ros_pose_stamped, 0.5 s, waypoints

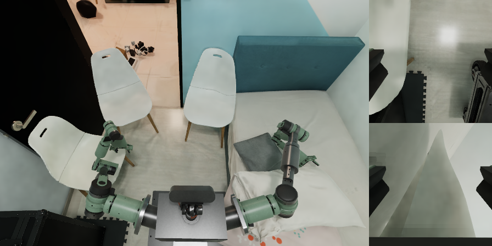R 317 -860 53, -50 -80 -34, 37 -55 75, 74. L 405 461 122, -2 2 -100, 2 -100 -2, 75. Camera -170 21 1353, 55 1 -83, 1 -100 -1
right_pose: {position: {x: 0.3168, y: -0.8601, z: 0.0529}, orientation: {x: 0.818, y: 0.037, z: -0.325, w: 0.473}}
right_gripper: {position: 0.0741}
left_pose: {position: {x: 0.4049, y: 0.4606, z: 0.1218}, orientation: {x: -1.000, y: -0.010, z: 0.011, w: 0.008}}
left_gripper: {position: 0.0754}

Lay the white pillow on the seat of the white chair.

right_pose: {position: {x: 0.3072, y: -0.8545, z: 0.0529}, orientation: {x: 0.818, y: 0.044, z: -0.321, w: 0.475}}
right_gripper: {position: 0.0753}
left_pose: {position: {x: 0.4051, y: 0.4607, z: 0.1220}, orientation: {x: -1.000, y: -0.010, z: 0.011, w: 0.008}}
